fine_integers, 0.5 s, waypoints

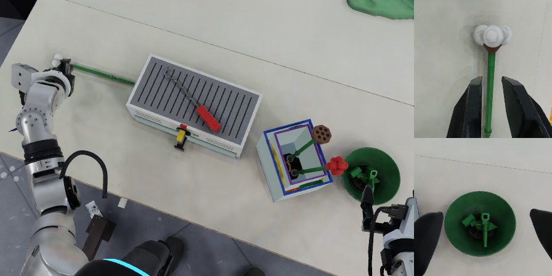R 361 -287 127, 86 28 -43, 31 -95 0, 81. L 335 408 36, 61 32 -72, 74 8 67, 18. Camera 135 -28 827, 24 11 -96, 44 -90 0
36131,-28702,12749,-24920,-3972,-15697,8068,33463,40793,3604,16819,20696,9826,1809

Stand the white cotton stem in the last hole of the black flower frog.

36145,-28694,12745,-24920,-3976,-15695,8178,35558,41729,1730,16746,20731,9892,1758
